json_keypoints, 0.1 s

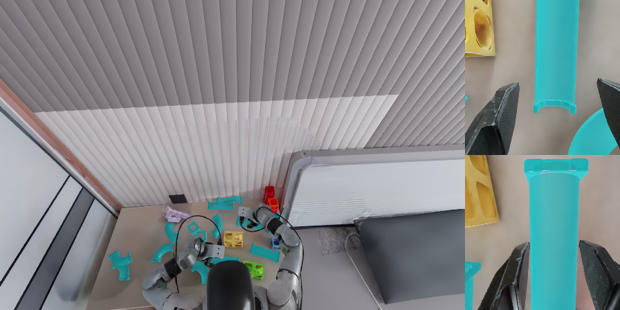R 359 -104 61, 11 35 -93, 95 -32 0, 38. L 216 73 54, -8 -43 -90, -98 20 -1, 59. Camera -47 -11 1051, 66 -4 -75, -10 -99 -3
{"right": {"points": [345.0, -145.5, 172.6, 331.1, -94.6, 61.0, 386.3, -113.2, 60.8]}, "left": {"points": [225.9, 123.6, 162.6, 177.6, 80.6, 54.0, 255.2, 64.4, 54.8]}}

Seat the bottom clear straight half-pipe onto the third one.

{"right": {"points": [340.5, -143.5, 187.9, 345.5, -96.3, 77.3, 364.5, -102.7, 77.2]}, "left": {"points": [225.3, 128.0, 166.7, 176.0, 82.2, 59.6, 254.8, 66.6, 60.1]}}
